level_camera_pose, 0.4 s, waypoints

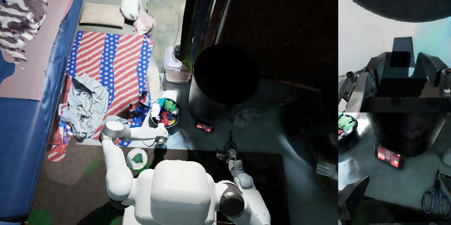R 389 1351 213, -16 59 79, 98 0 20, 101. L -42 1557 280, 0 100 0, 100 0 -2, 53. Camera 1570, 1 95 32, 100 -1 0
R597838303484559579598500520101 L489889320500600500600500498053

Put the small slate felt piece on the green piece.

L489890320500600500600500497053
